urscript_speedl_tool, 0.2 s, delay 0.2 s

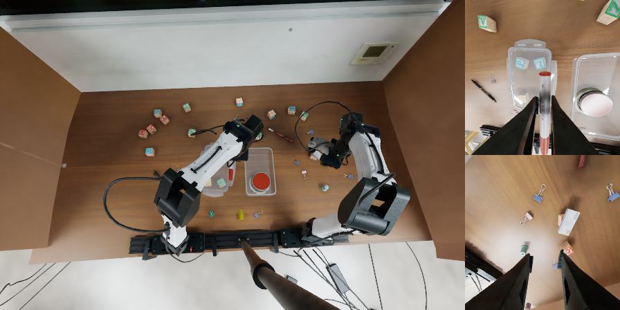R 374 791 284, -1 100 0, 52 0 85, 36. L -2 772 298, -16 97 16, 98 17 -3, 16. Camera 918, 0 93 36, 100 0 0

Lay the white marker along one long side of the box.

speedl(in_tool([0.000, 0.000, 0.000, 0.00, 0.00, 0.00]), a=5) # right
rq_move(162) # right
speedl(in_tool([-0.044, 0.101, -0.018, 0.08, -0.02, 0.00]), a=5) # left
rq_move(255) # left
